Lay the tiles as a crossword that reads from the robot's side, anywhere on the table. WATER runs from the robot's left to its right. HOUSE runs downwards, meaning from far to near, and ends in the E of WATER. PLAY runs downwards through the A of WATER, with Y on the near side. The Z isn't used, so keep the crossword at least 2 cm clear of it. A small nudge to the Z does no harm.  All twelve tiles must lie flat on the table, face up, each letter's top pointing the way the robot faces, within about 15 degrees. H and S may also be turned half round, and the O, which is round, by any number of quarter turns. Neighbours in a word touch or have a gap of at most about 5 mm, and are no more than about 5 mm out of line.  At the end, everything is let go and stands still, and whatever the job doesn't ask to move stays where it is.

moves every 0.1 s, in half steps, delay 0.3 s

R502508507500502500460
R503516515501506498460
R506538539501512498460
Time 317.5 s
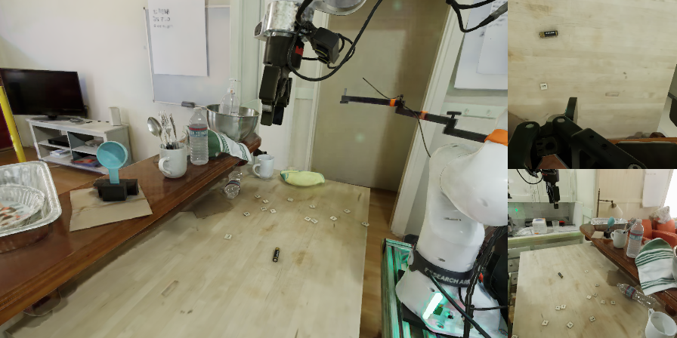C522 R511534389488598484468481407089e635473369

R507556562504520498462
R513586595507532498471
R517610618510540495480
R522638637511546494489
R525658648509550492500
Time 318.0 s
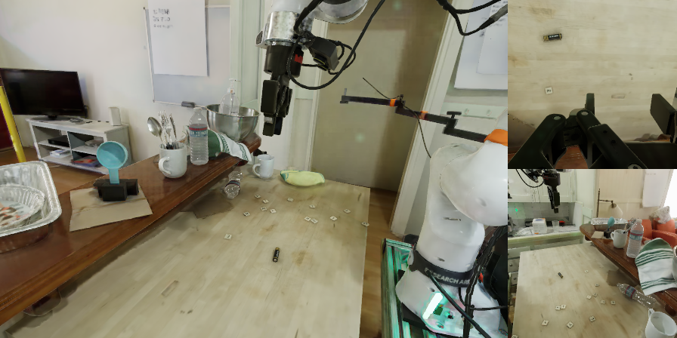C522 R512539393489598484463481409054e634473369

R526672654509552492500
R526678657508552491500
R526680657509552489500
R526682657508552488500
R523680657508554488500
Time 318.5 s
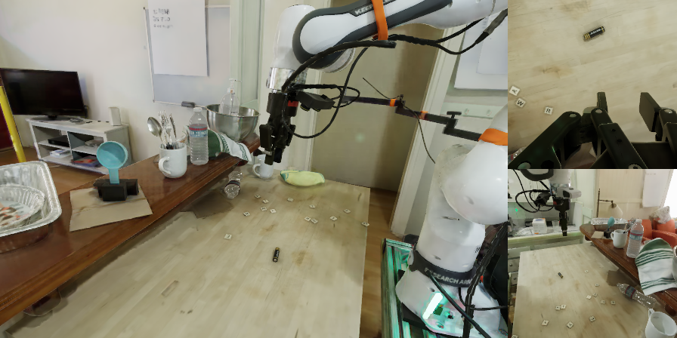C522 R517565418490599491438487423038e627472371

R522678659506554487500
R517664649506550487500
R513650641505544488500
R503622622503536490500
R498602604504530493500
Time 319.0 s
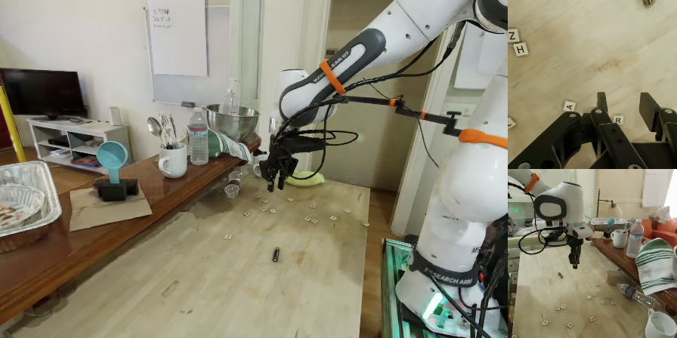C522 R524598445494600497415494447038e607471383

R493570576504522495500
R490548555504514495500
R488522535504508498500
R489506525503506500500
R491498519
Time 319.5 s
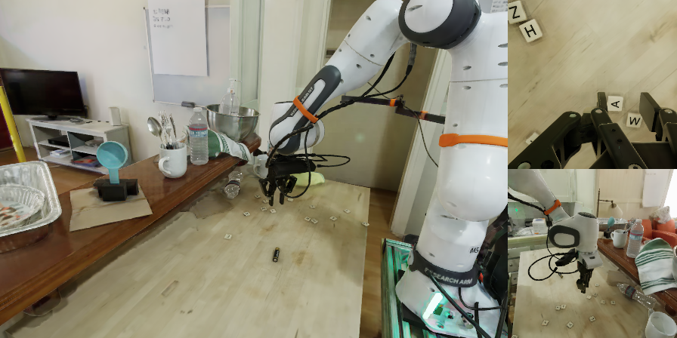C522 R527620462500600498406499465038e590477399

R494494516
R495496515
R497496513
R498498511
R499498510
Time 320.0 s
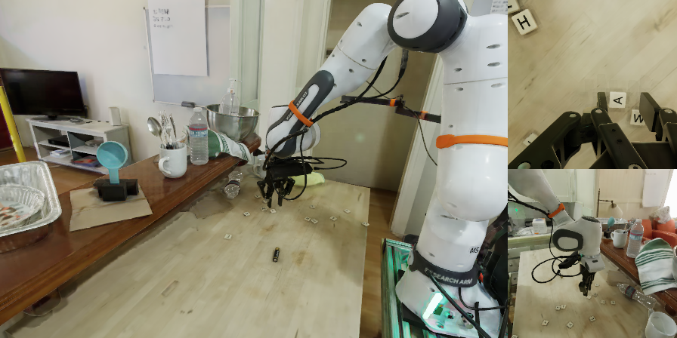C522 R526622464500600498406500467038e587479401

R500500506
R502502504
hold
hold
hold
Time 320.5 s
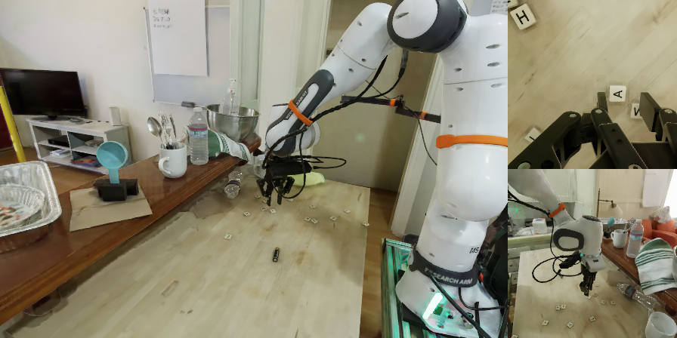C522 R526621465500600499405499469038e587479401

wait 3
R499504502
R496508502
R497516500
R497522500
R498526499
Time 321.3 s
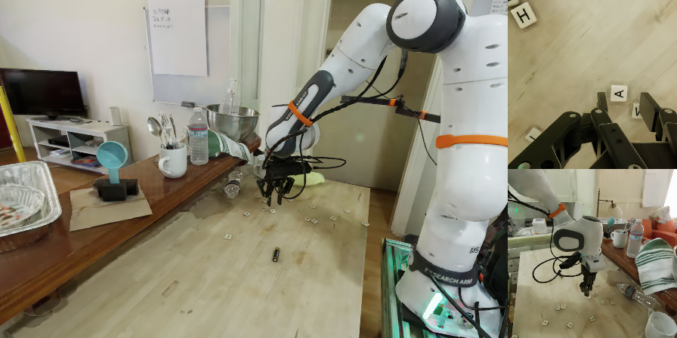C522 R526622465500600499405500468038e586480402

R498528499
R497526497
R497524497
R495520496
R495516496
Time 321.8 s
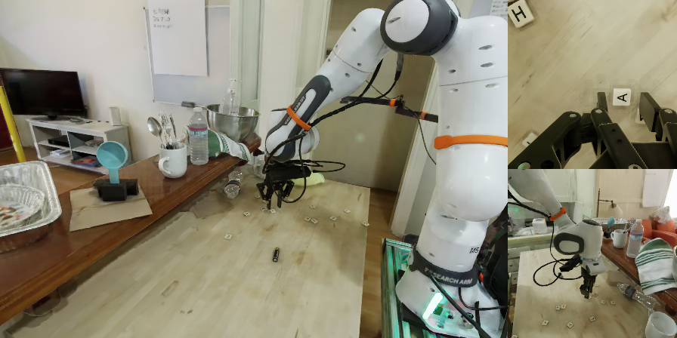C522 R526626466501600499405500468038e584481403

R495512496
R495510496
R494508495
R494508495
R494508495
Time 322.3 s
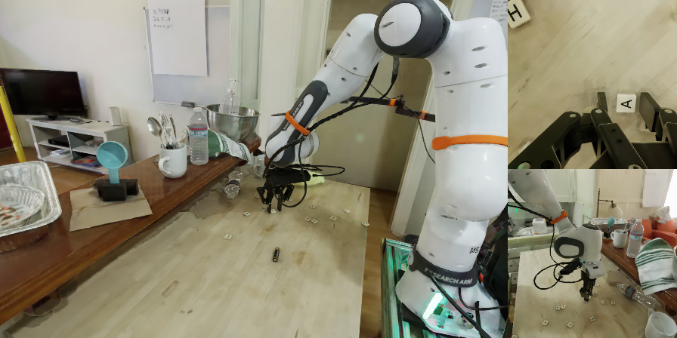C522 R526629466501600500405501468038e583482405

R494510495
R495510493
R495510493
R495510493
R495510493
R495510493
R495510493
R495510493
R495510493
R497508495
R498508493
R500508494
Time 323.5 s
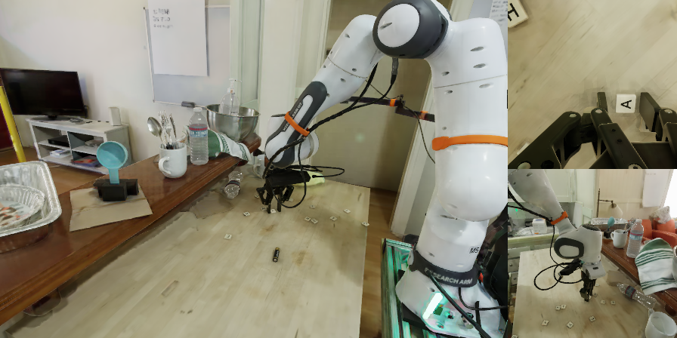C522 R526630466500600500405500469038e582483405

R500508494
R500508494
R500508494
R500508494
R500508494
R500504494
R500498494
R500498494
R500498494
R500498494
R500498494
R500498494
R500498494
R500498494
R500498494
R500498494
R500498494
R501498496
R501498496
R501498496
R501498496500500500462
R501498496500500500462
R503498497500500500465
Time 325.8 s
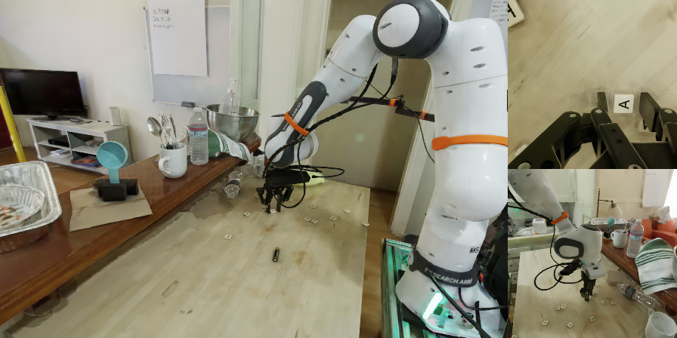C522 R525630466500600500405500469038e582483405

R504498495500500500474
R507492495500500500483
R507490495500500500484
R507490495500500500483
R507490495
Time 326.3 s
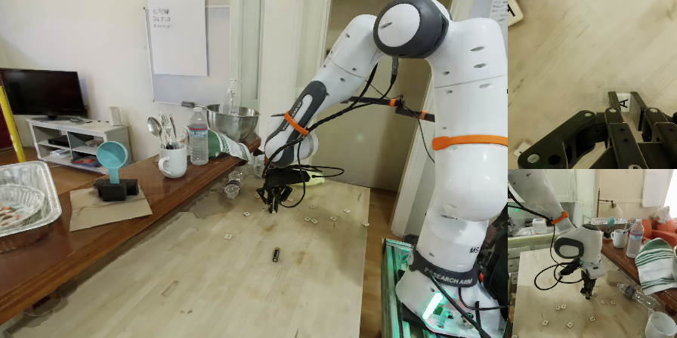C522 R525629466500600500405499469017e582482405

R507490495
R507490495
R507490495
R507490495
R507490495
R507490495
R507490498
R504484501
R502478504
R500460506
R500446506
R502440501500490497490
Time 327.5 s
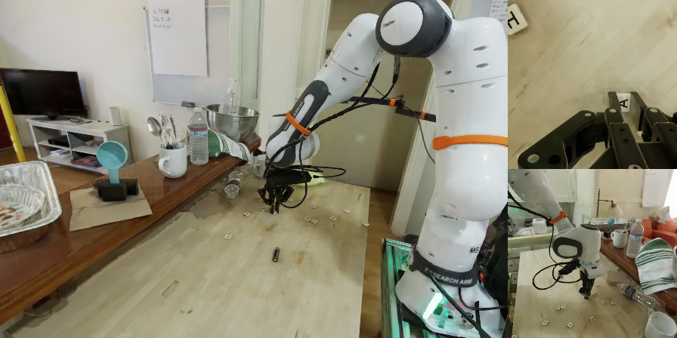C522 R526629464500600499405499469017e583482404

R504436498500482497490
R511450491501460498490
R513464485503444497490
R519480472503418497490
R520488464503400497490
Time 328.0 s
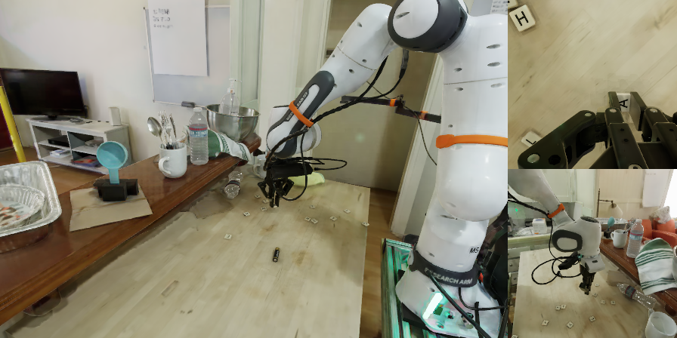C522 R526621464499600499407498464017e587479401

R522492459503384497490
R524492460504374498490
R525490461504368498490
R524488463504366501490
R523488464506366502490
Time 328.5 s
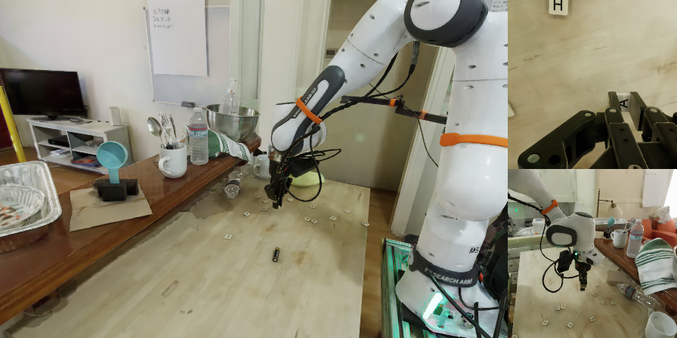C522 R528619456500600498440498420017e592476397

R522488466505364504490
R520492467506364505490
R517496468506364505490
R515506471506374505490
R512514474506384505490
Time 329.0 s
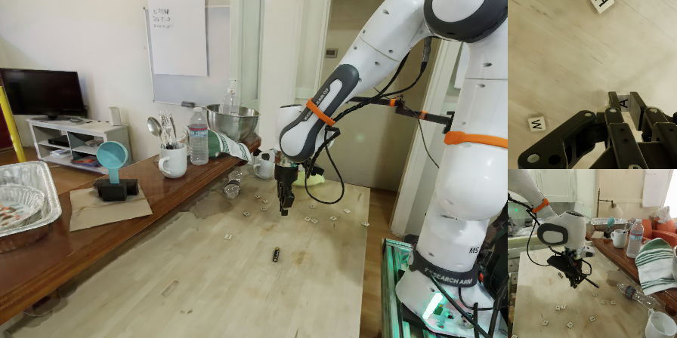C522 R532619446502600496521496402017e596474392

R507522480506404505490
R502526486507420504490
R497522495507444504490
R490516502507462504490
R487510510505478504490
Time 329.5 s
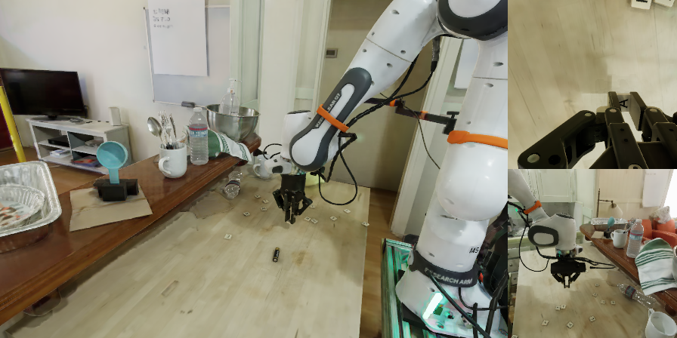C522 R536622438502600497581497442017e599473389

R484506515505488504490
R483504517505494504490
R483504517505496504490
R483504517506498502490
R485504514
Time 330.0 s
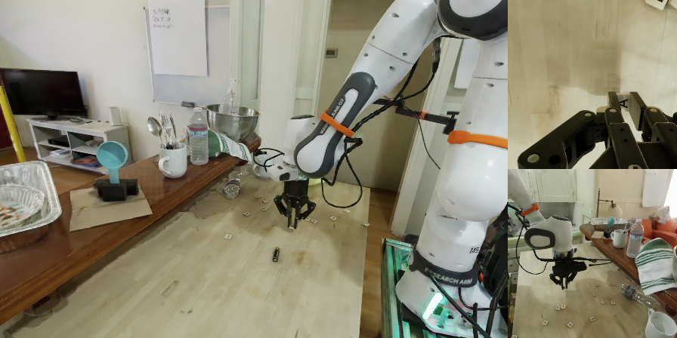C522 R537624435502600498591497459017e598473389

R490504512
R492502509
R493500508
R495498506
hold
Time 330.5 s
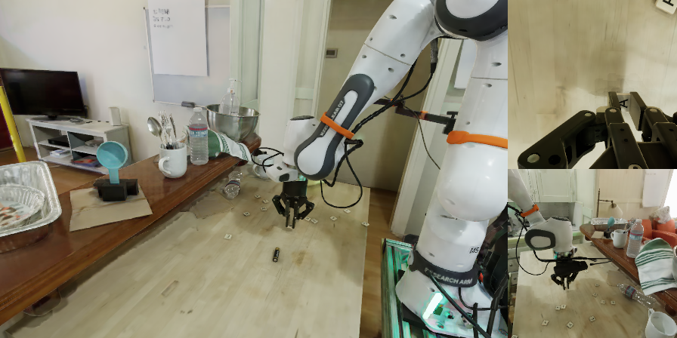C522 R536625436501600500592500461017e598473390

hold
hold
R503500497
R503500497
R503500497
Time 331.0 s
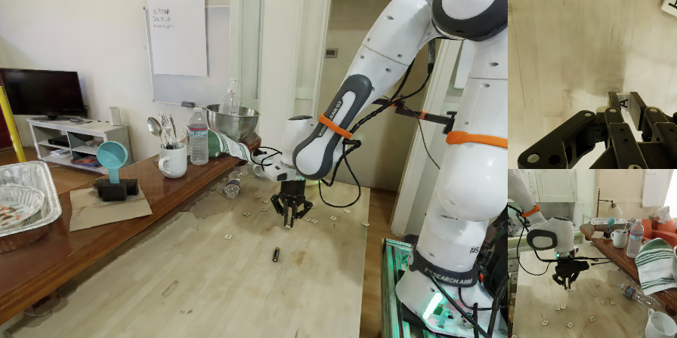C522 R535625438500600501592500460017e597473390

R504500498
R504500498
R504500498
R503500497
R504508495
R502516494
R502520494
R501522496
R497516500
R495512503
R492508503
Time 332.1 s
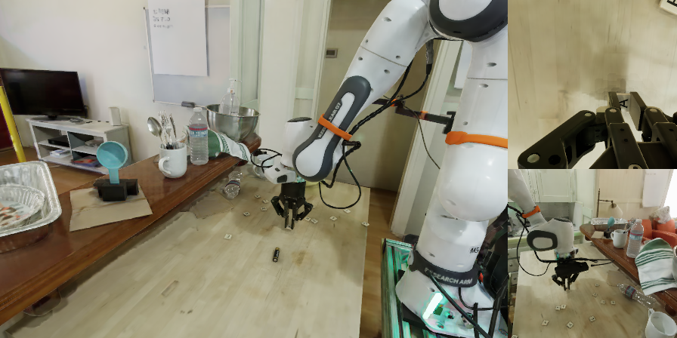C522 R536627437502600500592498460017e596474391

R490506505
R490504505
R490502505
R490502505
R490502505
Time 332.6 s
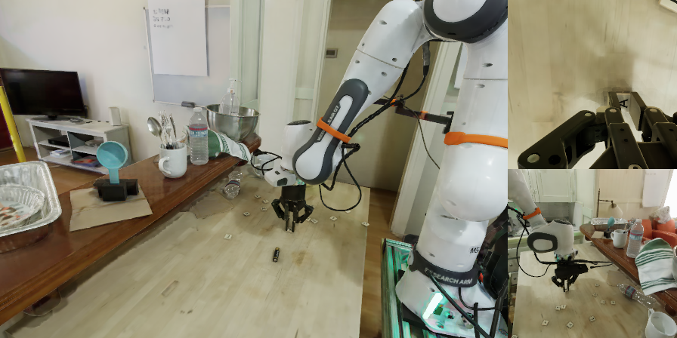C522 R536628436503600499592497460017e594474392

R495502503
R496502502
hold
hold
hold
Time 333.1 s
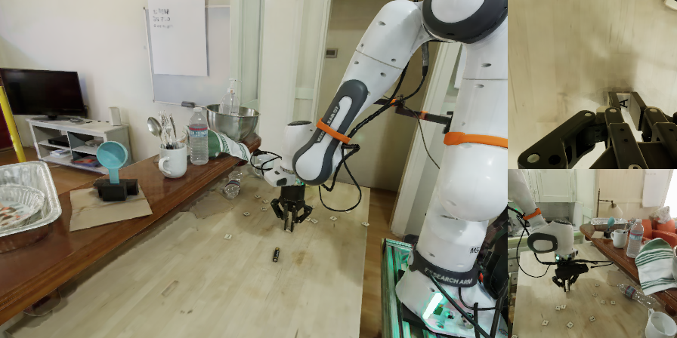C522 R535629437501600500592499460017e594475392

hold
R501498498499500502522
R501498498499500502522
R501496498499500502522
R501494498499500502513
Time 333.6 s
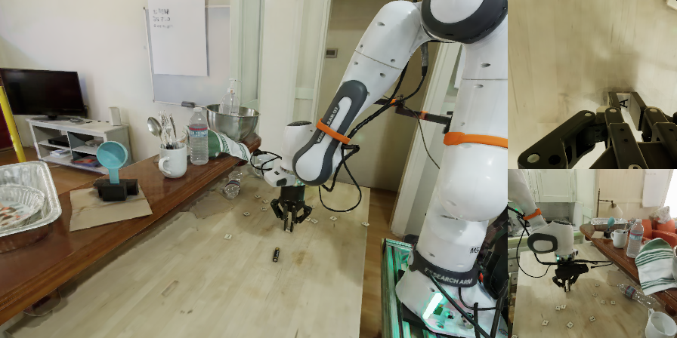C522 R535629437501600501592499460017e594475393

R501490498
R501488498
R501482498
R501476498
R501460498
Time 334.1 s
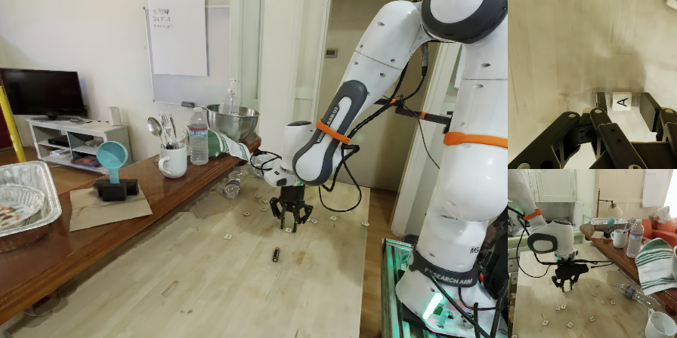C522 R535629437501600501592500460039e594475392

R503448497
R502440504497506497500
R499436510497514497500
R487446534496532499500
R477458554496548499500
R461480585494570498500
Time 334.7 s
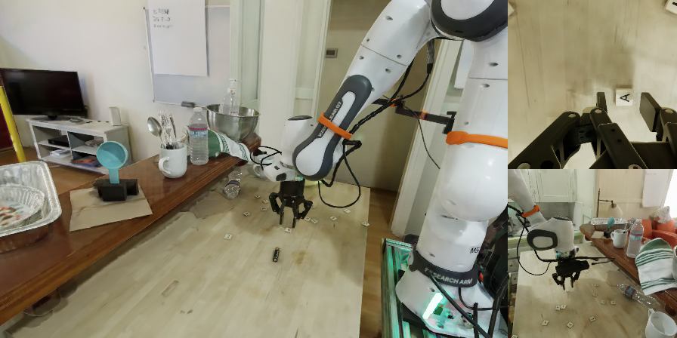C522 R534624438500600502591501459039e596474391

R447498607494588498500
R438522618493596496500
R434542620490596497500
R440554604490582497500
R447556586490570497500
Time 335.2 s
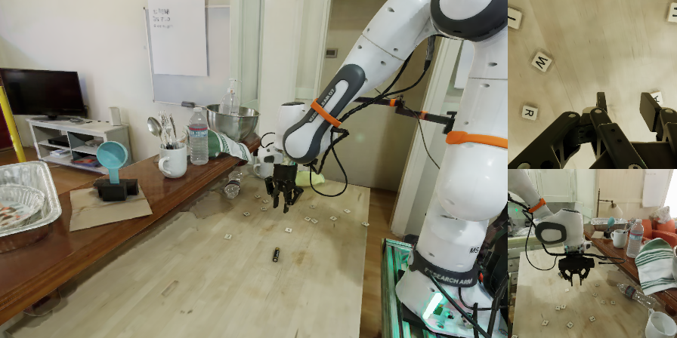C522 R528617451498600504571504429039e596474392

R460546558493548496500
R473532535491532498500
R483516514491520498500
R489502504493512499500
R496496499493508499500
